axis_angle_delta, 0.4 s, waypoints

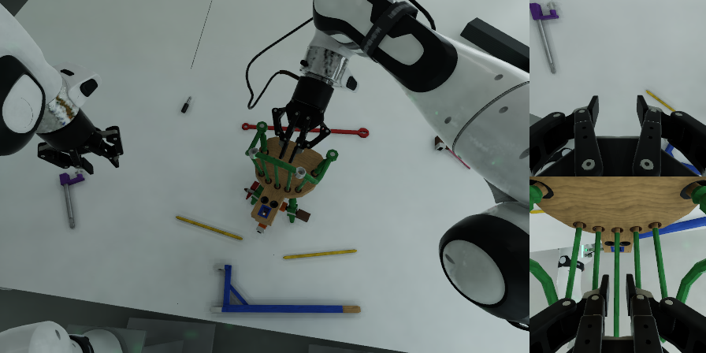R 465 -1 221, -74 25 -62, -31 -95 -1, 20. L 379 376 233, -1 1 -100, 44 -90 -2, 49. Camera 140 8 756, 45 5 -89, 14 -99 1

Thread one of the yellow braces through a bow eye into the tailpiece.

right position: 0.4 -6.5 3.6; rotation: -0.11 -0.99 0.09 16.8; gripper: 2.8
left position: -0.7 -4.0 -5.6; rotation: -0.04 -0.02 1.00 20.2; gripper: 5.4
